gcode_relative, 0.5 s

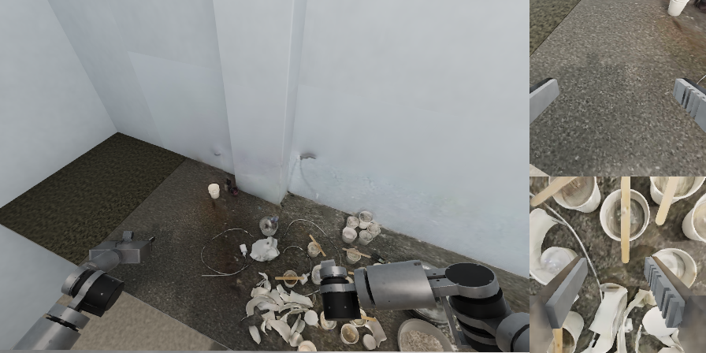R 348 -233 124, 14 -24 -96, -99 -8 -13, 39. L 501 445 216, 74 4 -67, 3 -100 -2, 77. Base. Camera 81 -1 956, 71 0 -71, 0 -100 0

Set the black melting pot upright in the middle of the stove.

T1 G91 G1 X0.0 Y0.0 Z0.0 A-0.1 B0.1 C0.2 S38.3
M100 (base) -3.8 -13.3 -0.2
